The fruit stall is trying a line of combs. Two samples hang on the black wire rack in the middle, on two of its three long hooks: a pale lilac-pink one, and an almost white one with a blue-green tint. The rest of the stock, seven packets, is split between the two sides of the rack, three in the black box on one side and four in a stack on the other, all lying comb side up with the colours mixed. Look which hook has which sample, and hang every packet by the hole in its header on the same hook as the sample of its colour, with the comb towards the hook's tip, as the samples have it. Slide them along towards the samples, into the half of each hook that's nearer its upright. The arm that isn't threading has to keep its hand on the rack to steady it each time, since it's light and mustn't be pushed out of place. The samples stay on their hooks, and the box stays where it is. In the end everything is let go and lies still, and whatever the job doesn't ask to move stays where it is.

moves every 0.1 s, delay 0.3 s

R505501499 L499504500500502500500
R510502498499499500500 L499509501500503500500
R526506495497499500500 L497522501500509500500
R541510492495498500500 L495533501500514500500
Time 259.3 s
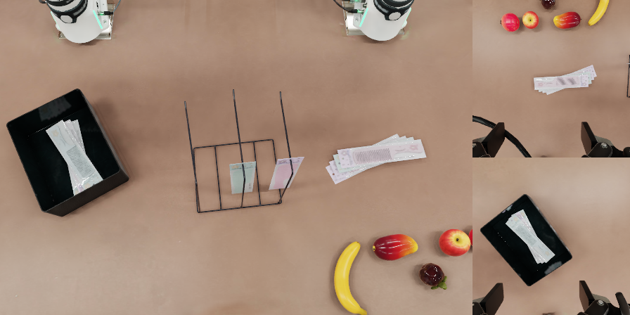C570 R348649335500600510400500507090e360593445 L619638336504600501400504494089e624591452

R562515488492497501500 L492550504500520501500
R577518487490497501500 L490562507499525501500
R592520487488497501500 L488573511499530501500
R598521489487496501500 L487580515499533501500
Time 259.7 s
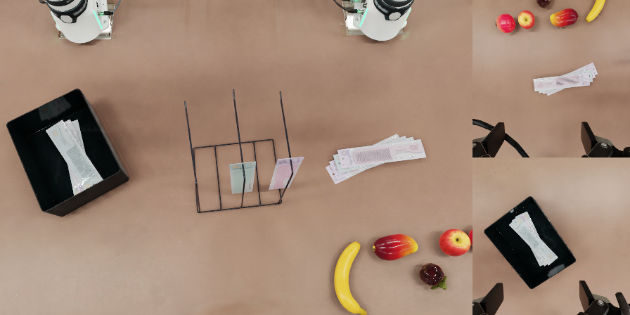C570 R354650333500600508400499504090e361593445 L619645335504600502400504502089e624591452

R600522489487496501500 L487583518499534502500
R598522488487496502500 L487583518499535502500
R595522486486496503500 L487582518499535502500
R594523482486496503500 L487581516499535502500
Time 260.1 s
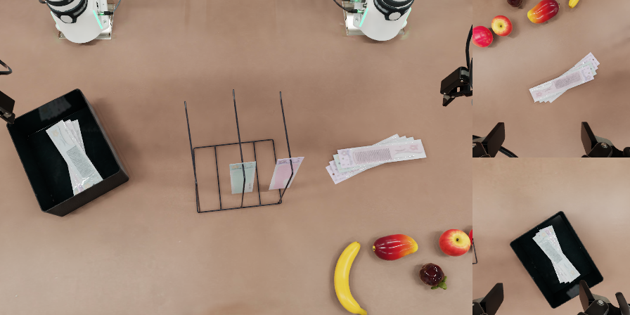C570 R387658326500600496400500498090e365593446 L615670335504600502406503535089e624591453

R595524478486496503500 L487581514499535502500
R596525475486496503500 L487583511499535502500
R597525473487496502500 L487585508500535502500
R599523471487496502500 L487585506500535502500
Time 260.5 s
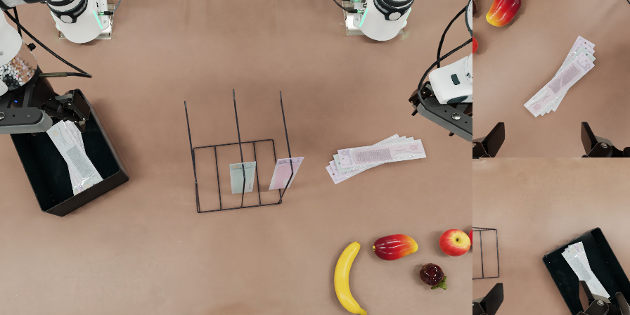C570 R417665322499598482400498493090e371594444 L612696339503600501424502565089e623591451

R594520469488496501500 L488580504500533502500
R589517469488496501500 L489574503500531502500
R578514470489497500500 L491563502500527501500
R569511472490498500500 L492555501500524501500
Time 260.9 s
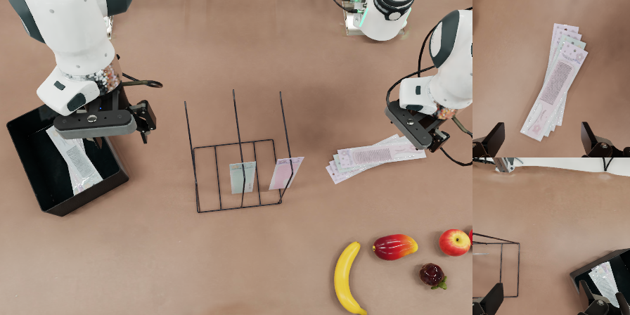C570 R446673318498595470401494487090e378599436 L608722342502600500452501587089e622593443

R557507476492499500500 L493543500500519501500
R547504478493499500500 L494535500499517500500
R534501481494500500500 L495524500499512500500
R524499484495501500500 L495515500499510500500
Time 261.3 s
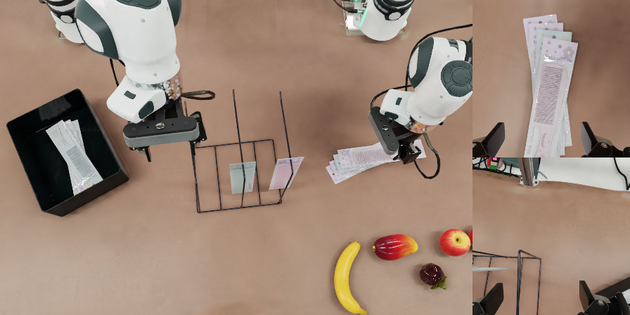C570 R466678313499593463402492484090e386605428 L606739343500600501472499596089e621596433

R513497487496501500500 L496507499499507500500
R506495490496502500500 L497502499498505500500
R502494491497502500500 L498499498498503500500
R501494493497502501500 L499499498498503500500
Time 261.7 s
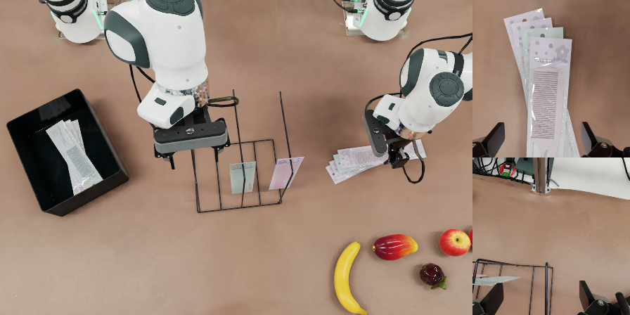C570 R476681310500592460402492482090e392611423 L605747344500600502482498598089e621599427

R501494493497502501500
R501495494497502501500
R502497495
R501499497
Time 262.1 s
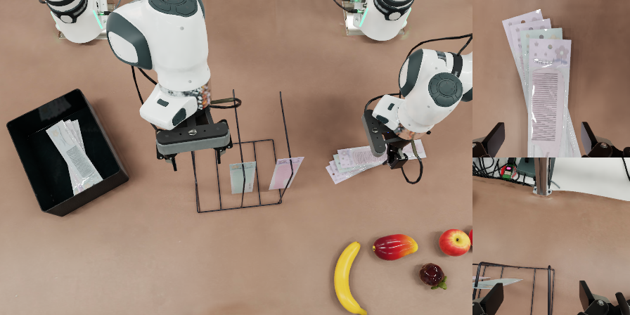C570 R477680309500591459402492482090e392611422 L605747343500600501484499599089e621599427

hold
hold
L501499501
L501498501
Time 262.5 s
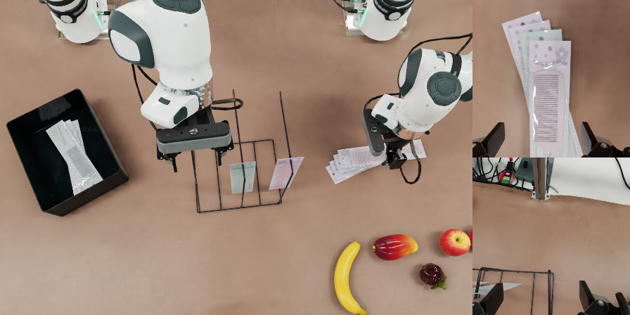C570 R477679308499590457402492484090e393612422 L604747343500600500486500599089e621599427

L501498500
L501498500
L501498500
hold
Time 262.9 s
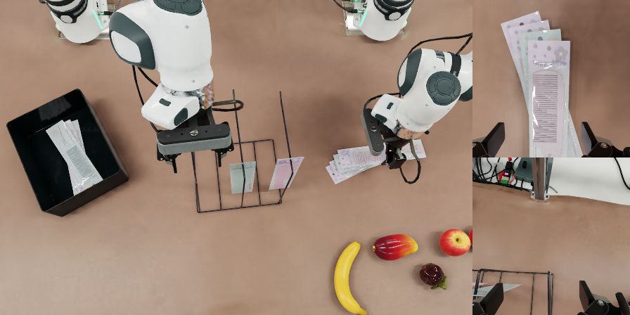C570 R477680308499590457402491484090e393612422 L604747343500600500486500599089e621599427

hold
hold
hold
R499505499500499500460 L501501501
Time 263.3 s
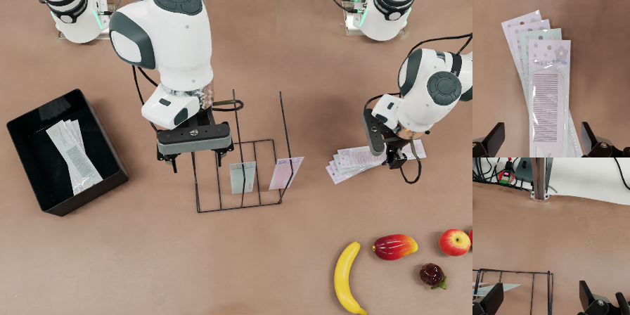C570 R477680308499590457402491484090e393612422 L604747343500600500486500599089e621599427

R498511498500499500460 L502503502
R496525494500499500460 L505510503
R494538490500499500460 L507516504
R494540488500499499470 L508521504500501499500
R496536489500499498481 L508525503
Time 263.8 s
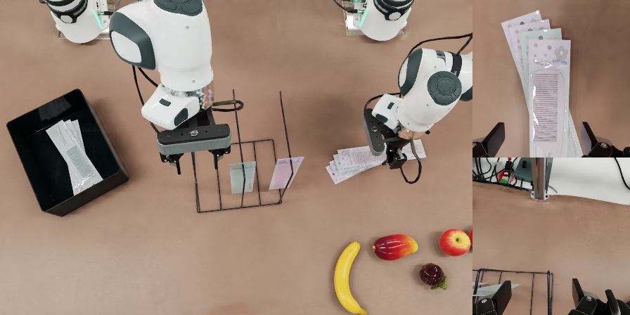C570 R477680308498590457402491484068e393613421 L605747343500600500486500599089e621599427

R498524491499499498489 L507526501
R499514494 L506525500501501500500
R500507496 L506521499
R500505497 L505517498
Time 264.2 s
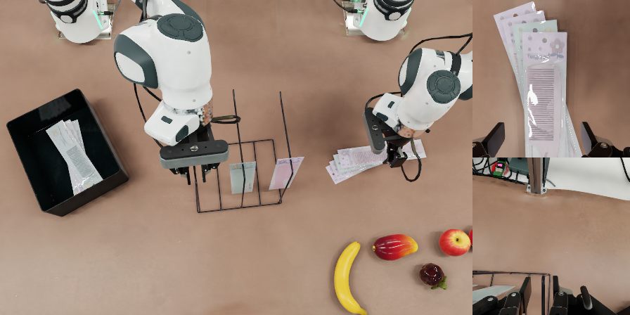C570 R475691305497591458402490484030e394615419 L606750345500600499487501599089e621600426

R500504497 L504513497
R500504498 L503510497
R500504498 L503509496
R500504498 L503509496
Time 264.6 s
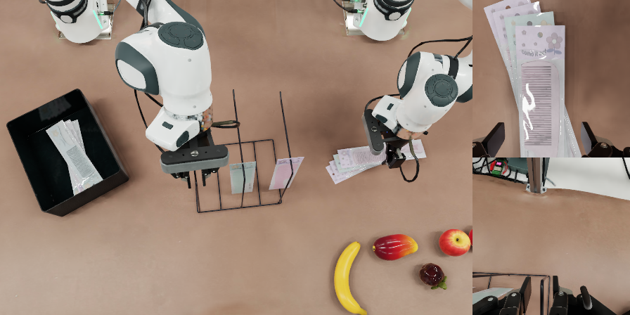C570 R475693304497591458402489484030e394616418 L607754346500600500488500599089e621601423

R500504498 L503508496
R500504498 L502507496
R499504498 L500504496
R499502499 L499501496
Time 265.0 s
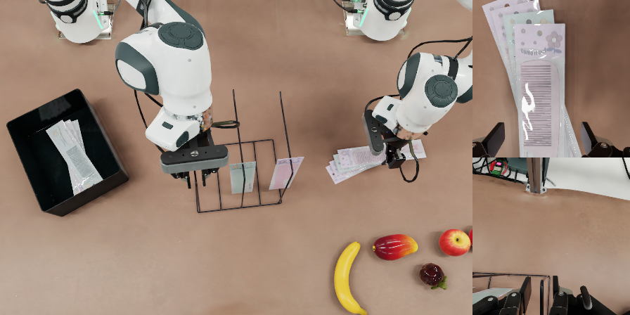C570 R475693304498591458402490484030e394616418 L608756346500600500488500599089e621602422

L498499496
R500498501 L498498498
R500498502 L498498500
R500498502 L499499502
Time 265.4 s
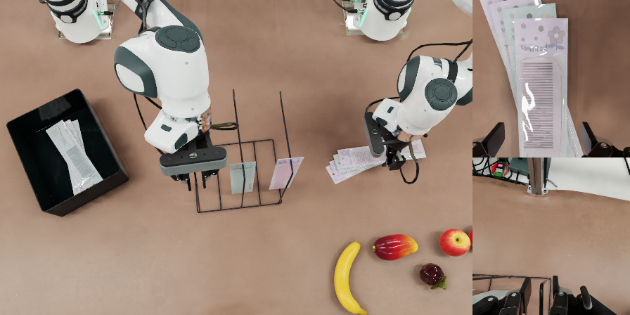C570 R475694303499590457402491483030e394616418 L609757345500600500488500599089e621603421

R500498502 L500499503
R500498502 L500499503
R500498502 L501499502
R500498502 L500499502
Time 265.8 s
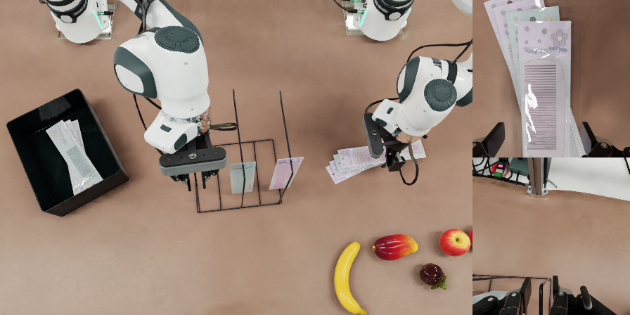C570 R475694303499590457402491483030e394616418 L608757344500600500488500599089e621603421

R499499502 L500499502
R499500501 L500499502
R498501501 L500499502
R498501501
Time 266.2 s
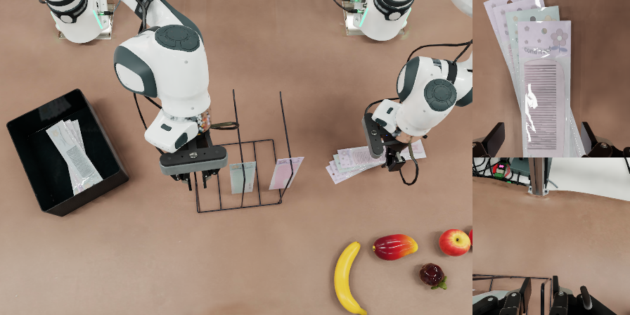C570 R475694303500590457402491483030e394616418 L608757344500600500488500599089e621603421

hold
hold
hold
hold
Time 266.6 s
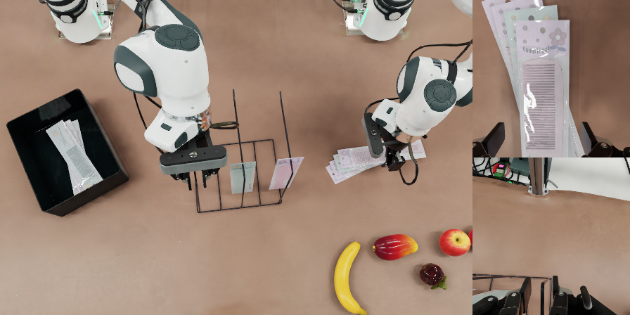C570 R475694303499590457402491483030e394616418 L608757345500600500488500599089e621603421

hold
L500500501
L500502501
L500503501
L500504501
L500506501
L500507501
L500507501
L500507501
L500507501
L500507501
L500507500
L500505499
L499503498
L499501497
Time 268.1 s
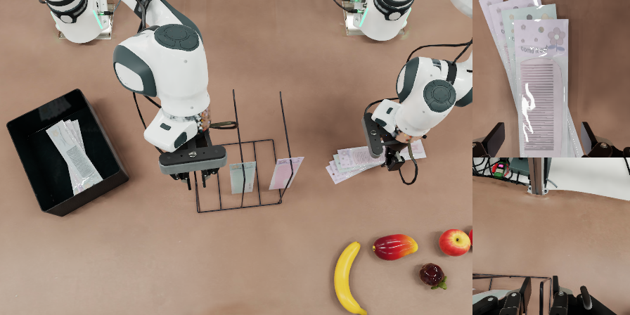C570 R475694304499590457402491483030e394615418 L608758345500600501488499599089e621603420

L500499497
L500499498
hold
hold
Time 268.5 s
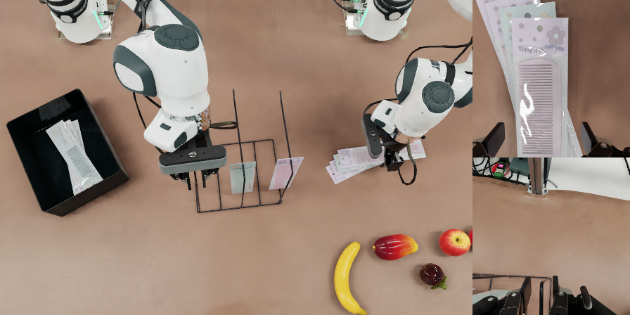C570 R475694304499590457402491483030e394615418 L608759345500600501488499599089e621604419

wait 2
R500500500500500500470 L500499500500500500462
R500500500500500500470 L500499500500500500462
R500500500500500500470 L500499500500500500463
R500500500500500500485 L500499500500500500478
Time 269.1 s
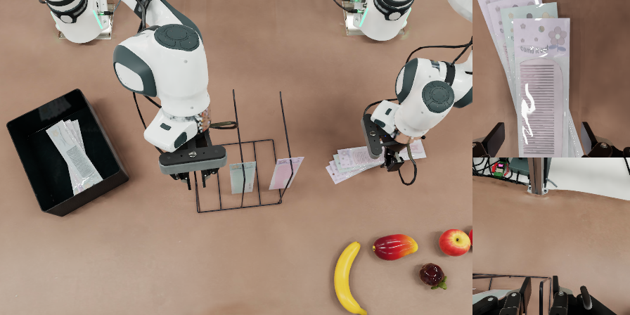C570 R475694304499590457402491483030e394615418 L608759345500600500488500599089e621604419

R501500500500500500495 L500499500500500500491
R501500500500500500495 L500499500500500500491
R501500500500500500495 L500499500500500500491
hold
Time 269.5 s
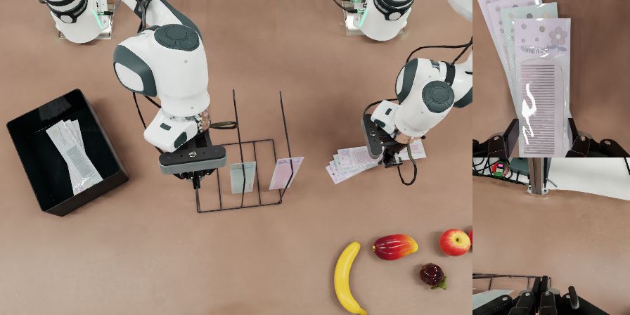C570 R475694304499590457402491483006e394615418 L608759345500600500488500599061e621604420

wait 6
R500500499
R500500499 L499494500
R500501500 L499489501500499500490
R500502500 L494479504498494499490
R500502500 L490470508497490499490
R500503500 L483463517495484498490
R500504500 L479459526494480498490
R500504500 L476459533493476498490
R500504500 L474460537491474499490
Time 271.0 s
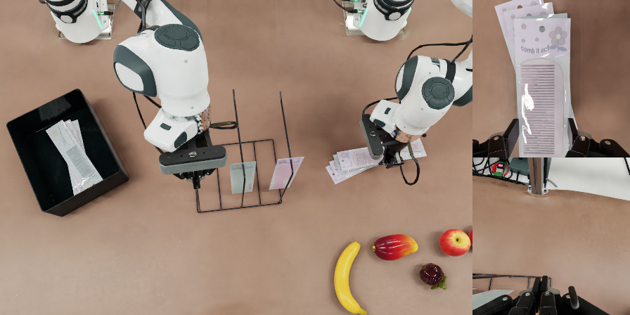C570 R475694304499590457402491483006e394615418 L606755343500600497481503598061e620602423

R500504500 L474464537490474500490
R500504500 L475467536488475501490
R500504500 L475470534487475502490
R500504500 L475472533487476503490
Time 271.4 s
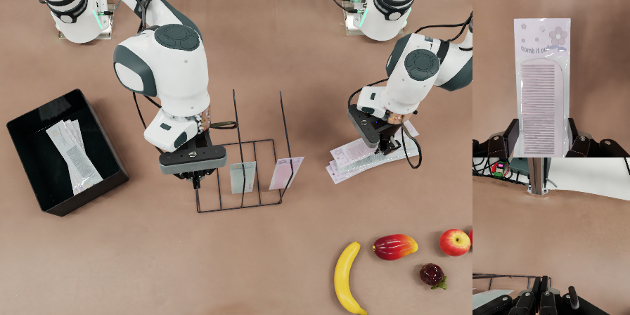C570 R475694304499590457402491483006e394615418 L597744349505599489458512590061e619596434

R500504500 L473474533486477504490
R500504500 L472474533486478504490
R500503500 L470475534485478504490
R500503500 L470475534484478505490
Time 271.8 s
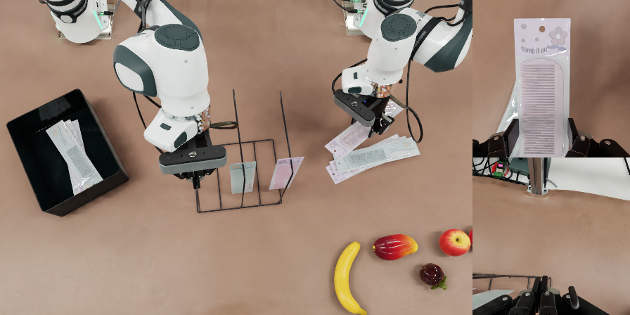C570 R475694304499590457402491483006e394615418 L589736357508597478436522574061e619592447

R500503500 L471475533483478505490
R501503500 L473474532482478505490
R501503500 L474474531481479504490
R501503500 L474474530479479504490
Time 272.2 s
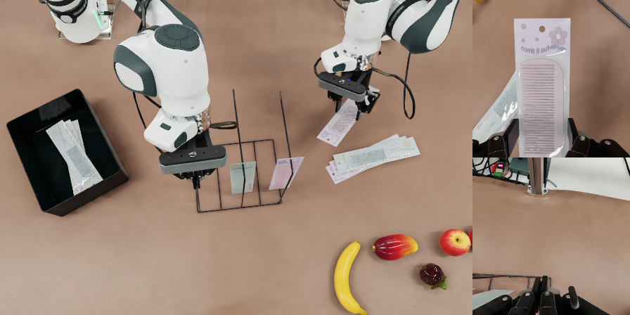C570 R475694304499590457402491483006e394615418 L577729366509594466420527553061e620590458

R501503500 L472474529478481505490
R501503500 L470475528476481506490
R501503500 L467476526475483507490
R501503500 L464476524474484508490
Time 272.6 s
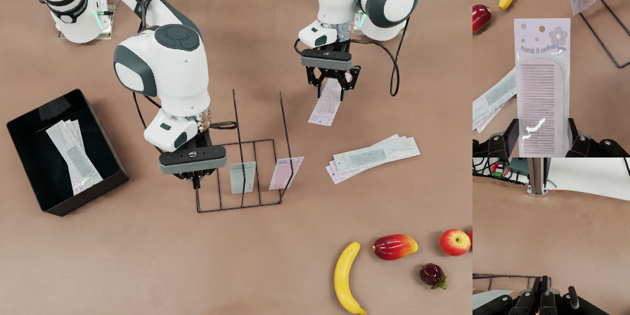C570 R475694304499590457402491483006e394615418 L564723376511587452409528530061e618590470

R501503500 L457477520473487509490
R500503500 L451477516472488510490
R501503500 L446480510473491511490
R501503500 L442486508474493512490e469498438
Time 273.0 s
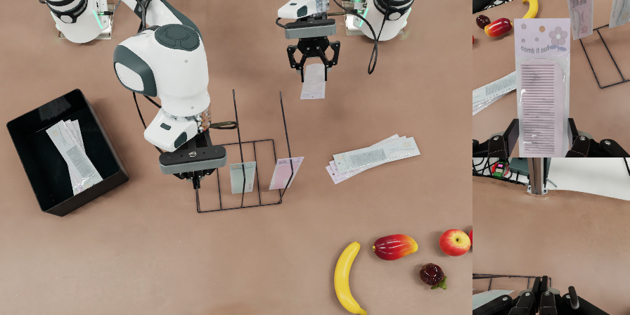C570 R475694304499590457402491483006e394615418 L552718386514574435403523507061e616592480

R501503500 L448496503482496510490e472497406
R501503500 L454506500490497509490
R501503500 L461518490497497508490
R501503500 L466525481497497506490e472524362
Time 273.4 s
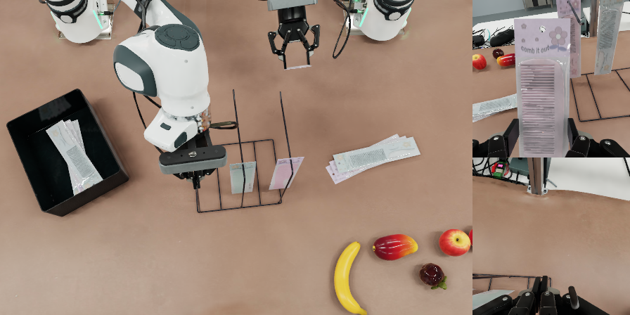C570 R475694304499590457402491483006e394615418 L539709391512548413401512494061e610593480

R501503500 L474530473499497504490e475529382
R501503500 L481533469501497503490
R501503500 L488530473504497502490
R501503500 L494521477503498500490
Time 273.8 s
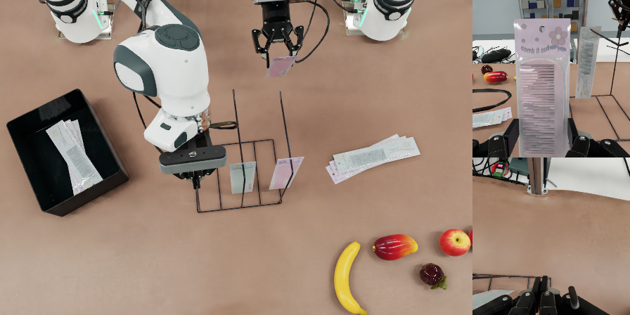C570 R475694304499590457402491483006e394615418 L526707386506534406400501494061e603594452

R501503500 L496510486
R501503500 L496502493
R501503500 L496499496
R501503500 L497500497
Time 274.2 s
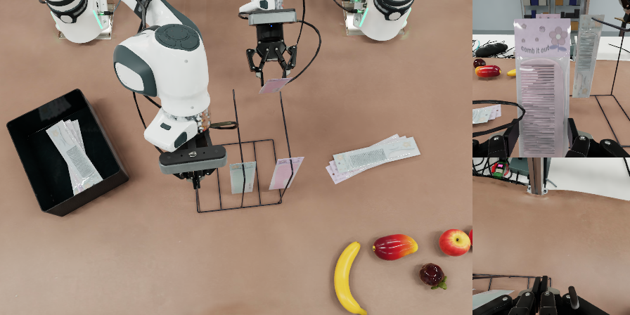C570 R475694304499590457402491483006e394615418 L524715379507537407400499492061e600600435

R501503500 L498501496
R501503500 L499503495
R501503500 L499503496
R501503500 L499503497
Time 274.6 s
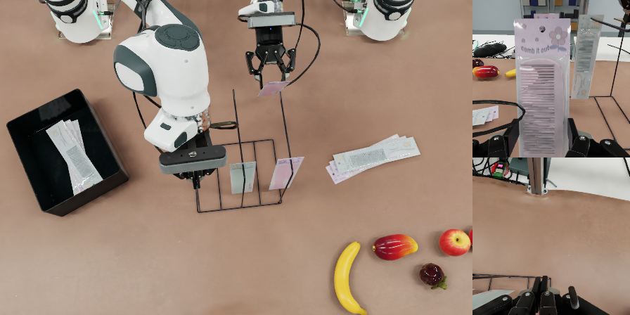C570 R475694304499590457402491483006e394615418 L524715377507537407400499492061e599601433

R501503500 L499503499
R501503500 L498503500
R501503500 L498503500
R501503500 L498503500
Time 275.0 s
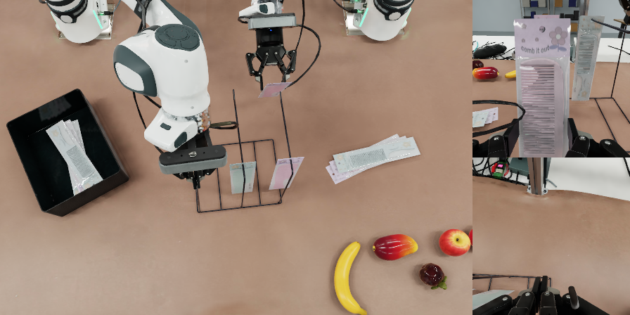C570 R475694304499590457402491483006e394615418 L524715376507536407400499492061e599601433

R501503500 L498503500
R501503500 L499503500
R501503500 L500503500
R501503500
R501503500
R501503500
R501503500 L500498500
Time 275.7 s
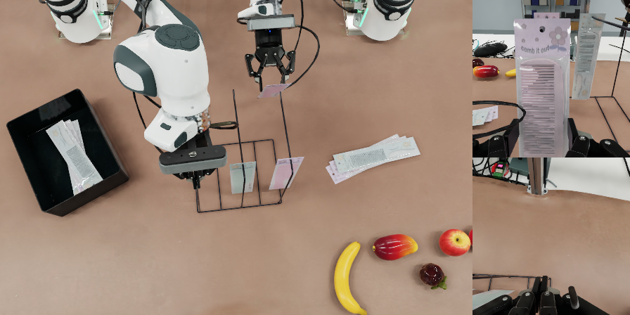C570 R475694304499590457402491483006e394615418 L524716376508537408400500491061e599602432

R501503500 L500498500
R501503500 L500498501
R501503500 L500498501
R501503500
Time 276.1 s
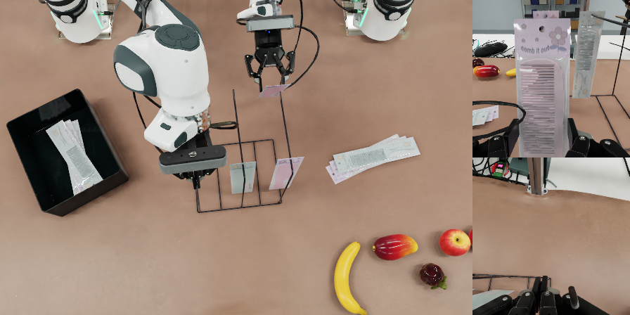C570 R475694304499590457402491483006e394615418 L523716376508538408400500492061e599602431

R501503500
R501503500
R501503500 L502499499
R501503500 L502499499
R501503500 L503500498
R501503500 L504500497
R501503500 L504500496
R501503500 L503500496
R501503500 L503501496
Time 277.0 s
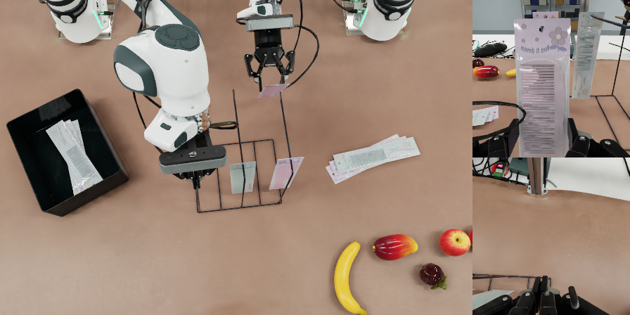C570 R475694304499590457402491483006e394615418 L523716376508537408400500492061e599602431

R501503500 L502501495
R501503500 L501501495
R501503500 L500501494
R501503500 L500502495
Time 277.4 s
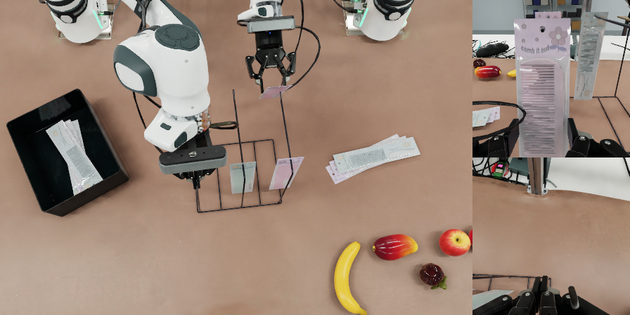C570 R475694304499590457402491483006e394615418 L524716375509537408400500490061e599602431

R501503500 L499502497
R501503500 L499502498
R501503500 L498502499
R501503500 L498502499
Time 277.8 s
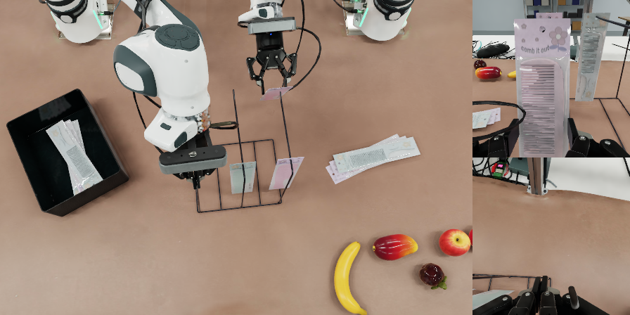C570 R475694304499590457402491483006e394615418 L525716373509537408400501490061e600602430

R501503500 L498502499
R501503500 L499503499
R501503500 L500503499
R501503500 L501502499
R501503500 L502501499
R501503500
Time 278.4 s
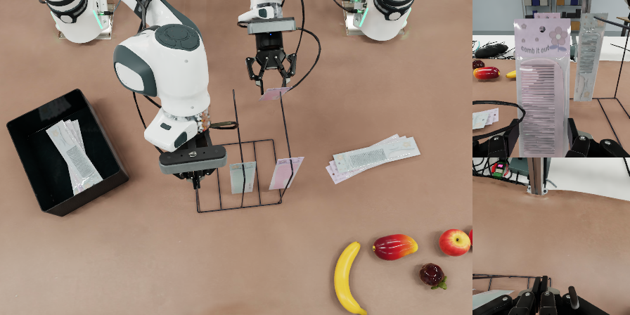C570 R475694304499590457402491483006e394615418 L524716373508537408400500491061e600602430

R501503500
R501503500
R501503500
R501503500
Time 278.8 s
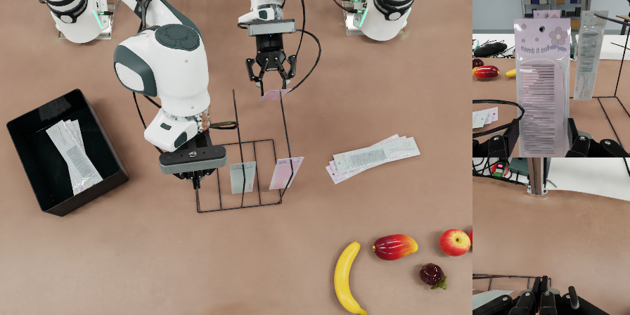C570 R475694304499590457402491483006e394615418 L524717373508538408400501492061e600602430

R501503500 L500498500
R501503500 L500498500
R501503500 L501498499
R501503500 L501498497
R501503500 L501499497
R501503500 L501500496
R501503500 L501501496
R501503500 L501502496
R501503500 L501502496
R501503500 L501502496
